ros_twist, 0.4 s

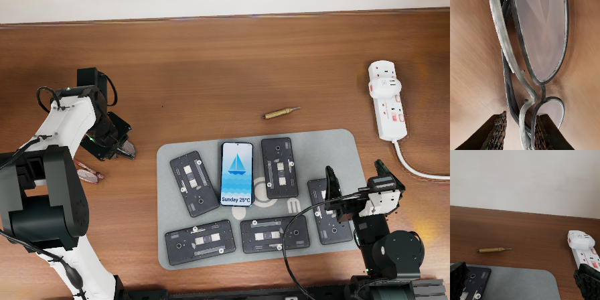R 244 -236 175, 99 10 -9, 10 -99 6, 88. L 364 281 21, 0 0 -100, 78 -63 0, 20. Camera 35 20 886, 34 0 -94, -3 -100 -1

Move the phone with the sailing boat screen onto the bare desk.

right_twist: {linear: {x: 0.000, y: 0.000, z: 0.000}, angular: {x: 0.00, y: 0.00, z: 0.00}}
right_gripper: {position: 0.088}
left_twist: {linear: {x: -0.001, y: 0.001, z: -0.005}, angular: {x: 0.00, y: 0.01, z: 0.00}}
left_gripper: {position: 0.070}
